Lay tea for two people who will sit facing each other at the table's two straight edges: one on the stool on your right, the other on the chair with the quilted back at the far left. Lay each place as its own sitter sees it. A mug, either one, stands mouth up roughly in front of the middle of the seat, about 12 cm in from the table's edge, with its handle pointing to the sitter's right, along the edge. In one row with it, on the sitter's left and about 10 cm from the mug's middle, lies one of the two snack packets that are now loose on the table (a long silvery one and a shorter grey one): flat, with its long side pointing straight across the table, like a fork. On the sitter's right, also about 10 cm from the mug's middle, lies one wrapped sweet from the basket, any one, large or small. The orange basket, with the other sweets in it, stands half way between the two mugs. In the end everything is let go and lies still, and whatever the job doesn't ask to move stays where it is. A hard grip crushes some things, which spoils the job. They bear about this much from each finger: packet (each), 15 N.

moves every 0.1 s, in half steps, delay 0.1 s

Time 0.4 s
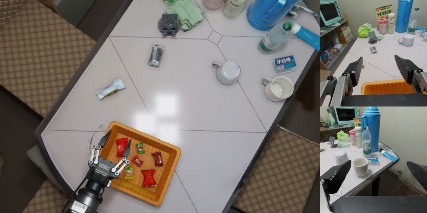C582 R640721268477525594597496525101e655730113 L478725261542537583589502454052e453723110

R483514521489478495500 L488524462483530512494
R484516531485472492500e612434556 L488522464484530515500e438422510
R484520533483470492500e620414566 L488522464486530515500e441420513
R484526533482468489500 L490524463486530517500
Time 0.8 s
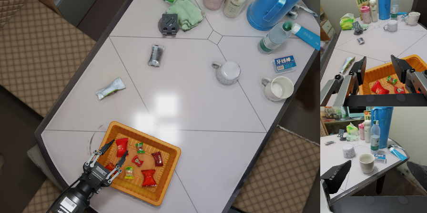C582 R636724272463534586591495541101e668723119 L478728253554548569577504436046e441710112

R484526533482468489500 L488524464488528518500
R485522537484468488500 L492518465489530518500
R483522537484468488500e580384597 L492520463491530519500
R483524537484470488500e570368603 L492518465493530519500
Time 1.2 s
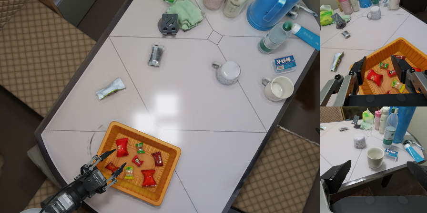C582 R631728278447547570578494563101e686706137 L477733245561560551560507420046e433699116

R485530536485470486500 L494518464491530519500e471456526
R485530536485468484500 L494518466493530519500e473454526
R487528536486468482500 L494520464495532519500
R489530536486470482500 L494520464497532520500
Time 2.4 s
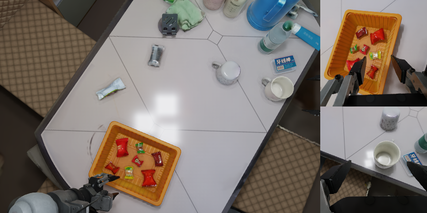C582 R619741296441580511516498599101e676644207 L474744223549586510492516402046e424683126

R481516528500486492500 L498510481502516509500
R480518524498482491500 L499510477504518511500
R471516528500480492500 L501510478504518509500
R478512523501486494500 L504506484504514507500e501474496
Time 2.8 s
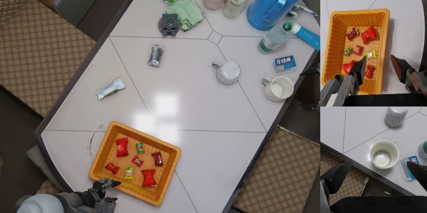C582 R617743300447585502503499600101e667644218 L474746219544590506478517404046e424679125

R483514519501490496500 L499506487503510505500e499468496
R479512518501490496500 L499506485501510506500
R477512517501488496500 L499506487502510507500
R475512517501488496500 L501504488503512505500
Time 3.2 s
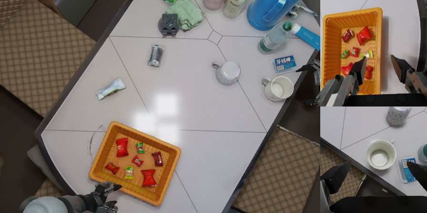C582 R616745302451587498495500600101e661645224 L474748216540591505470518406046e424675124

R477514517501490496500 L501506488503510505500e501478494
R481510512500494498500 L500504492501506502500e500478498
R482508508 L499502494
R485506505
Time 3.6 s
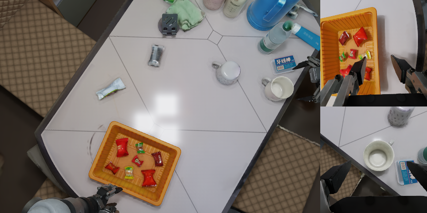C582 R615746304455589495490500599101e657646227 L474749214538592504464519409046e424673124

R483508504
R483508504
R483506504
R487504503
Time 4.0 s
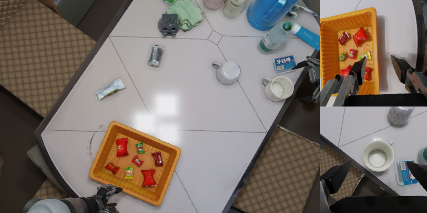C582 R614746304454589495490500599101e657646227 L474749214538592504464519409046e424672124

R491502502
R494502501
hold
hold
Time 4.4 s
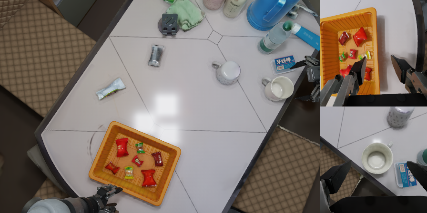C582 R613747305454589495489500599101e656646228 L474749214538592504464519409046e424672124

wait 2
L505516503
L510534509
L517548506
L517554506
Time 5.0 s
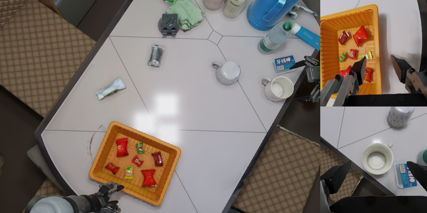C582 R613747304454588495489500599101e656646228 L475753216538592505464520409046e424672126

L518554504
L516554502
L512544501
L509536498
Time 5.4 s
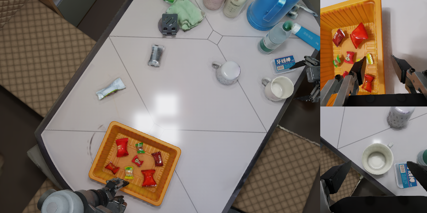C582 R613747304454588495489500599101e656646228 L478763218539592505464520409046e422671131

L504520499500502502460e498514508
L501508496498502501460e500516500
L502500500500500500465
L501502502500498500485
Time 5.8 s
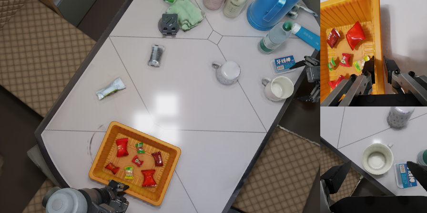C582 R613747304454588495489500599101e656646228 L479766218538592504463519409014e421673133

L500504498500498500488
L499504498500500500488
L499488496500500500488
L499472498
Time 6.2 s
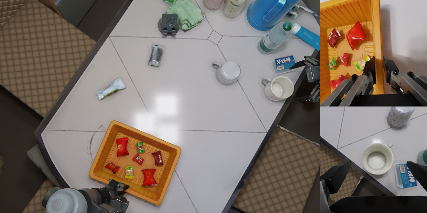C582 R613747304454588495489500599101e656646228 L479765217538592504464519409013e421673132

L501462502
L502458507
L502472507
L502488509
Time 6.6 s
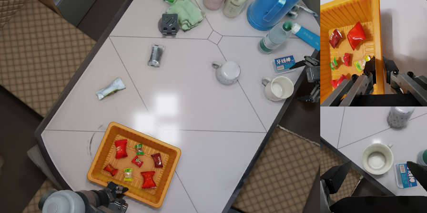C582 R613747304454588495489500599101e656646228 L479759217538592504464519409012e422674130

L503496505
L503496505
L503496505
L503496505
L501496502
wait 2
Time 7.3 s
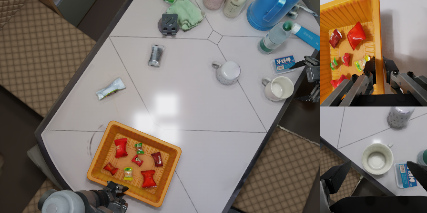C582 R613747304454588495489500599101e656646228 L479759218538592504464519409012e422674131

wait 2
L512500519
L524500537
L531502551
L533504553
L534502555
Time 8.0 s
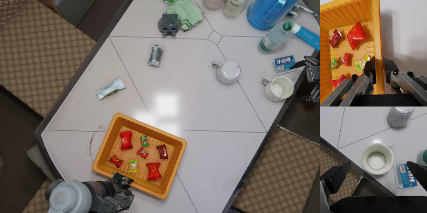C582 R613747304454588495489500599101e656646228 L485758227538592505464520409012e419673142

L534502555
L534502555
L532504555
L532504557
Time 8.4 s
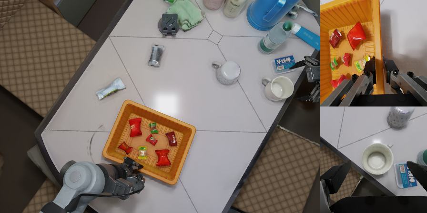C582 R613747304454588495489500599101e656646228 L493758238539592505464520409012e417673158

L532504557
L532504557
L534506557
L530510555
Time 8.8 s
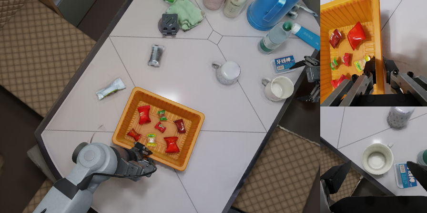C582 R613747304454588495489500599101e656646228 L499759248539592505464520409012e418672172

L524514545
L516514535
L512516526
L509518521
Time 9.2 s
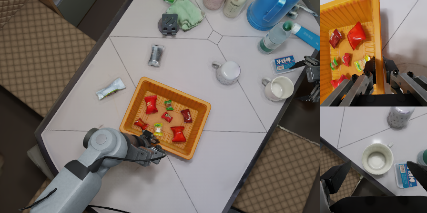C582 R613747304454588495489500599101e656646228 L504760256539592505464520409012e420672183

L507518514
L504516509
L502514509
L501516506
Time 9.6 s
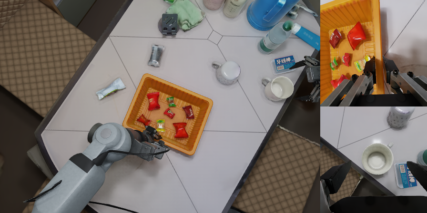C582 R613747304454588495489500599101e656646228 L506763259539592505464520409012e421672187

L499520504
L498520500
L498514500498498501530
L497510497498498501530
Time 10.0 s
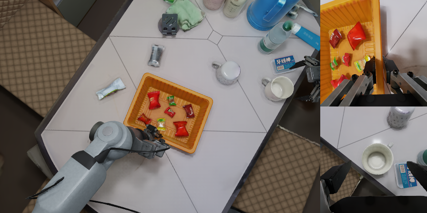C582 R613747304454588495489500599101e656646228 L507765261539592505464520409014e422672188

L497508497498500501526
L497506497498500501508
L497506497
L497506497
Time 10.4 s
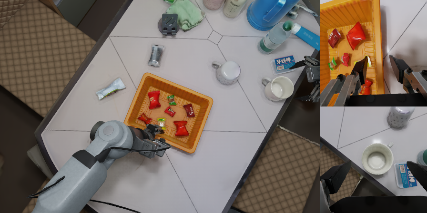C582 R613747304454588495489500599101e656646228 L507765261538592505464519409041e422672189

L497504497
hold
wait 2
L494476501
L486452499
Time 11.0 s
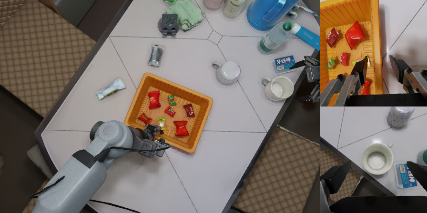C582 R613747304454588495489500599101e656646228 L506765260538593504464518408041e422672188

L487440513502486499500
L489446518502474500500
L494460515500468502515
L501470515498466500515
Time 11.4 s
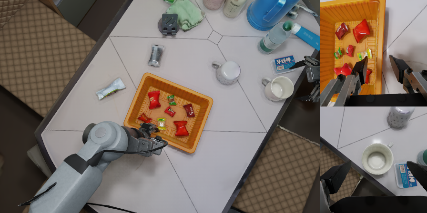C582 R613747304454588495489500599101e656646228 L503757261536593508477517404043e421671185

L501478515498464500510
L498482516498464500500
L502482519498464500500
L501484521498462500500
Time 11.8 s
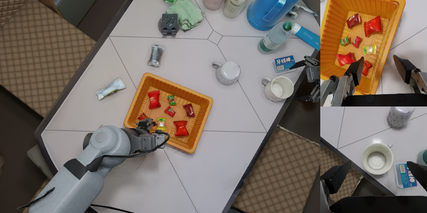C582 R613747304454588495489500599101e656646228 L502753265533593514503514401055e420670183

L501486521498464500500
L502490519498464500500
L503492521498464500500
L489494522497458503500e537348527
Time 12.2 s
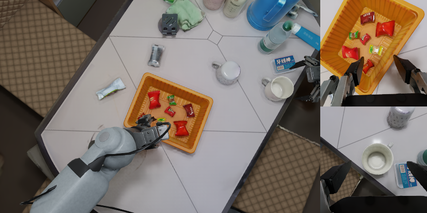C582 R613747304454588495489500599101e656646228 L505751269531593520530511405055e423662186

L475496525497452503500e541364524
L474496525497456503500e540398522
L485498521497462503500
L495498521498464501500
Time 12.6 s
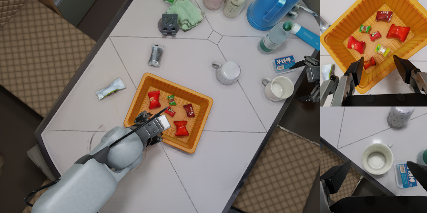C582 R613747304454588495489500599101e656646228 L503751273524594526556508418055e428643191

L500500518498464500500
L499502520499464498500
L502502519499464498500e532464528
L503500521499464498500e543452533
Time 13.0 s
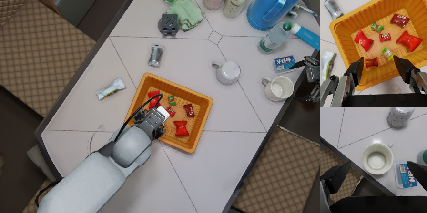C582 R613747304454588495489500599101e656646228 L503751278518594529577506436055e433638196

L496498524500464500500
L496500524499462498500
L501502523499462498500e544466531
L502500525500464498500e550462533
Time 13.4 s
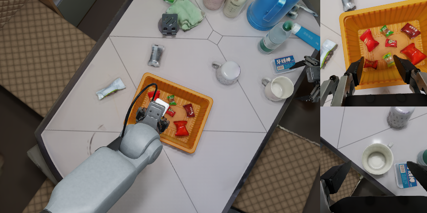C582 R613747304454588495489500599101e656646228 L503751282511594531592503460055e440632202

L496500524500464498500
L496500524500464498500
L500498516500480498500
L505498515502484499500
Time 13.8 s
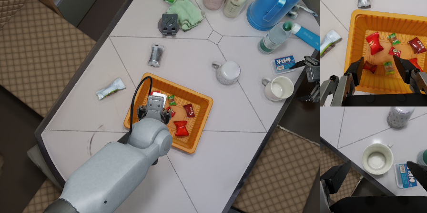C582 R613747304454588495489500599101e656646228 L502752286504594533599501484055e448627208

L501500515500476498500
L503500515500476498500
L504498519503476497500e496522516
L504498517501474496500e488532516
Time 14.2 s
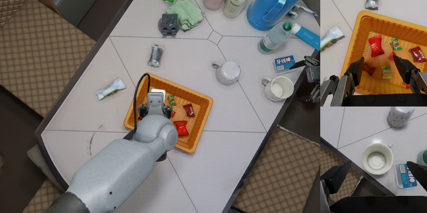C582 R613747304454588495489500599101e656646228 L502752289500594534600500500055e449628210

L506498510501482496500
L506496508502494499500
Le494512501
Le492510500
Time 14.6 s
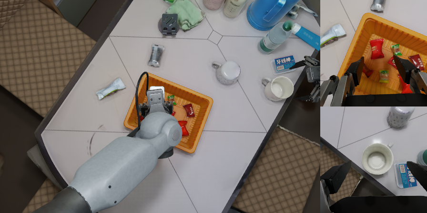C582 R613747304454588495489500599101e656646228 L502752291498594534600499510055e448631212

hold
hold
hold
R494522499 L501520506
R488546497 L499542512
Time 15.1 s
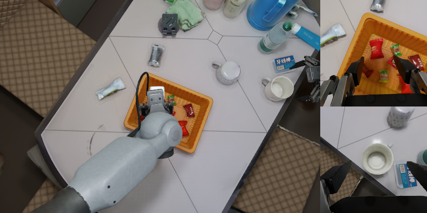C582 R613747305454588496490499599101e656647228 L503752291498594534600498509055e447633212

R483564492 L495560513498502500500e492554527
R481568491 L492566515e486564525
R483558494 L494568515
R487546493 L496566516
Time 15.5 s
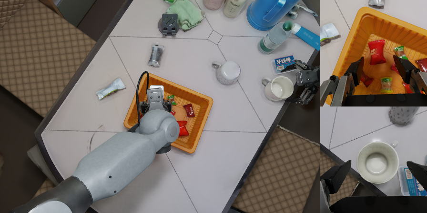C582 R609760304454588495489500599101e655651231 L502765294499594534600498508055e447642217

R494524499500498500495 L497554512
R498508500500500500495 L494544507e495546513
R501500502502500500490 L495524505500498502495e487540503
R502498500502500500490 L498510501500498500495
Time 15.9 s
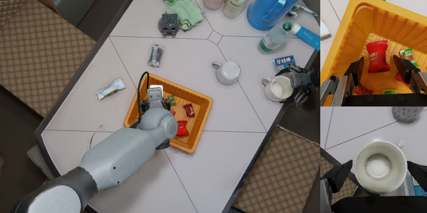C582 R608763304453588495489499599095e654654232 L501773295498594534600499509054e447648221

R502500500500500500490 L501500502500500498490
R504500501500500500490 L500500502500500500490
R502500500500500500490 L500502500500500500490
R500502500500500500490 L500502502500500500490e487520495
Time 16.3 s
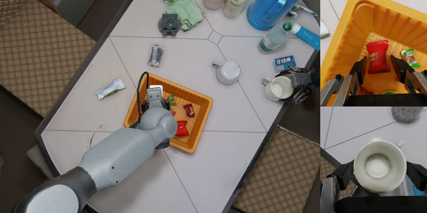C582 R608763304453588495489499599083e655653231 L502773296499594534600498508044e446651221

R500502500500500500490 L498502501500500500490e485524494
R500502500500500500490 L500502500500498500490
R500486500500500500495 L500500500500500500490
R500472500500500500495 L498500500500500500490
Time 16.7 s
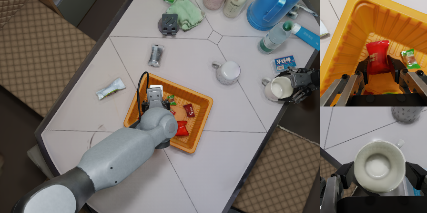C582 R608763303454588495489500599079e655653231 L502774296499594534600498509030e445653220

R500458502500500500495 L498502500500500500490
R501456504502500500505 L498502500500500500490e489520495
R499470504 L499480494500500500495e483512486
R500486502 L502458490500500500495
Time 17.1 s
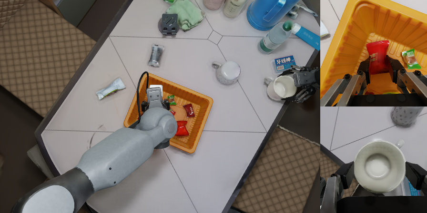C582 R609756303454589495489499599079e655650230 L501773295498594534600499509028e444653219

R498494501 L508440492500500500495
R500494502 L505438495502500499505
R500494502 L503446497e479496476
R500494502 L501458494e482504481
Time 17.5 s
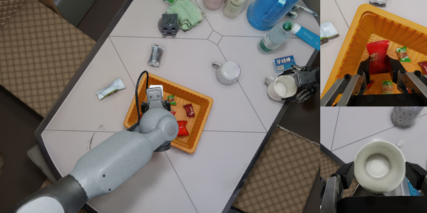C582 R609756303454589495489499599079e655650230 L501762294498594534600499509028e441651215

R500496502 L507472498
L504478499
L502478500
L500478500
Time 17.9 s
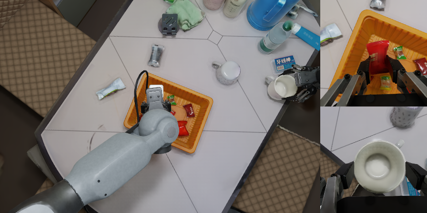C582 R608756303454588495489499599079e656650230 L502758293499594534600498509028e439651213

L500480500e490512491
L500482500e489514493
L504484501
L502484500
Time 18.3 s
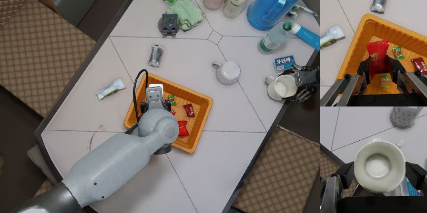C582 R609756303454588495489499599079e656650230 L502755293499594534600498509028e438652212

L500488500
L500492502
hold
hold
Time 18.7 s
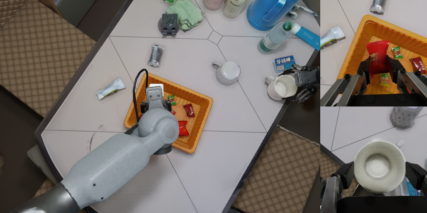C582 R608756303454588495489499599079e656650230 L502754293499594534600498509028e438651211

hold
hold
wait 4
R490500491500514500500
R478500480500526500500
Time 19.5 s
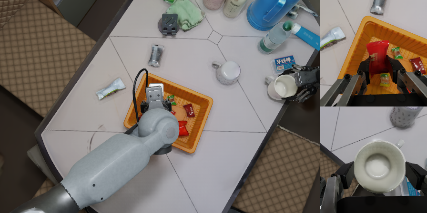C582 R608756304454588497491499600079e656649229 L502753293499594534600498509028e437651211

R468500463498530501500 L479502495500504500500
R461502456498532501500 L457502490500508500500
R462502454498532500500 L437500487498508500500
R462502454498532501500 L433500486498510500500
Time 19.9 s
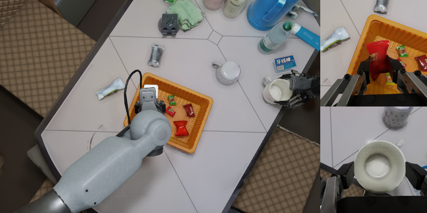C582 R603756300454588509516498599079e663643221 L496753292500594534600498504028e433653206

R460502453498534501500 L431500488500510500500
R462502454498534500500 L431500486500508500500
R458500453500532500500 L431500486500508500500
R457498455500532502500 L431500486500508500500e477498443
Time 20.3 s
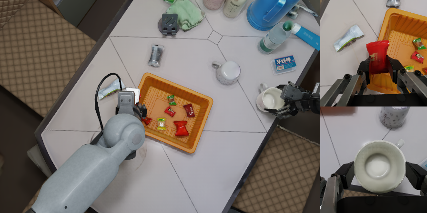C582 R596756293459589522545498589079e670641213 L481753288503594534600499495028e426654193

R458500453498532501500 L429500487500508498500e489466452
R457500455500532502500 L427498489500508500500
R457500457500532500500 L419498487500508502500
R459502455500532500500e489480504 L421500487500508502500e511438470
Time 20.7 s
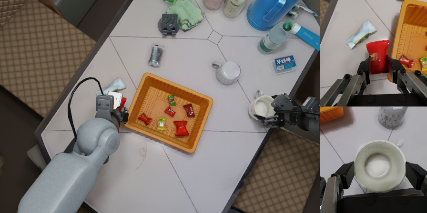C582 R590756287465588531564499576079e673641209 L470753286506594534599498488028e424650185

R459502455500532500500e479474511 L419500487500508502500e510448474
R464504454499532498500 L418500489500508502500
R463504456498532500500 L421510487500508502500
R459502457500532500500 L427518489500508500500e498492481
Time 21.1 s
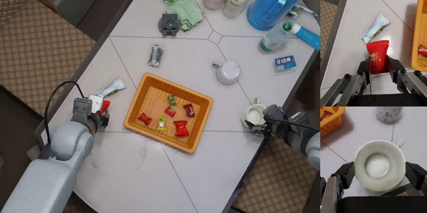C582 R583755280475588540584500554079e669638212 L454754283508594533598499479028e425642180

R461506458500532500500 L435532488500506500500e505486497
R459508455500530500500 L436542491500506502500
R461512458498528500500 L453552489498506500500
R462514460498522500500 L469550493500504500500e513488530
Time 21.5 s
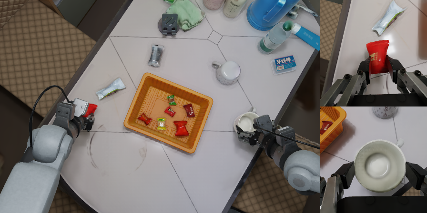C582 R578756274485588545594500533079e664638218 L445760281510594532596498474028e425641179

R469512468500516500500 L479544495500504500500e520476538
R477516474500508500500 L483536492
R482518479 L485532494
R488516483e492524517 L492526498e514490528
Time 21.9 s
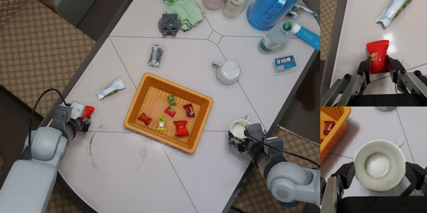C582 R573758269489588546597500522079e657640225 L442768280512594532596498471028e427640184

R489512485500500498500e496526516 L496518501e518484529
R489512487 L493516496
R490514489 L493516496
R494514492 L496516501
